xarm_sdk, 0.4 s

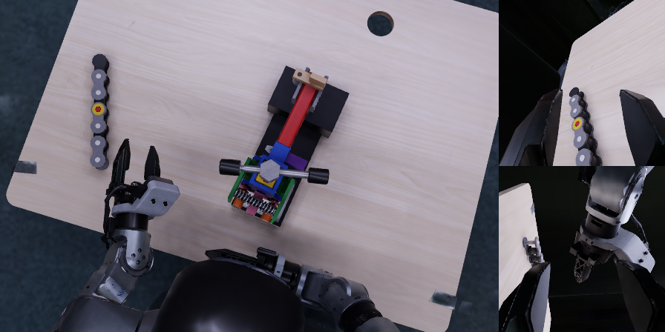R 119 71 123, -2 100 2, 2 -2 100, 46. L 234 231 140, 94 28 -17, 11 -76 -64, 40. Camera 112 11 1082, 16 5 -99, 32 -95 0
right.set_servo_cartesian([119.4, 71.3, 122.9, 89.0, -1.1, -178.6])
right.set_gripper_position(483)
left.set_servo_cartesian([233.7, 231.5, 140.0, -105.3, -48.6, -62.0])
left.set_gripper_position(416)

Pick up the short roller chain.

right.set_servo_cartesian([113.4, 69.6, 116.8, 90.1, -1.1, -178.1])
right.set_gripper_position(488)
left.set_servo_cartesian([240.8, 270.6, 105.6, -133.0, -54.8, -31.8])
left.set_gripper_position(422)
